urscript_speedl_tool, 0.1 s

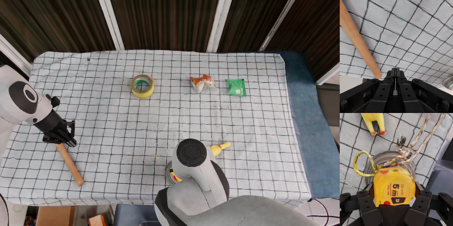R 46 793 112, 0 100 0, 33 0 -94, 64. L -371 746 218, 33 88 -35, 89 -17 43, 1. Camera 866, -1 91 41, 100 1 0

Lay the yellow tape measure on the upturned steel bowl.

speedl(in_tool([0.000, 0.000, 0.000, 0.00, 0.00, 0.00]), a=5) # right
rq_move(184) # right
speedl(in_tool([0.031, -0.046, -0.020, 0.01, 0.01, -0.18]), a=5) # left
rq_move(254) # left
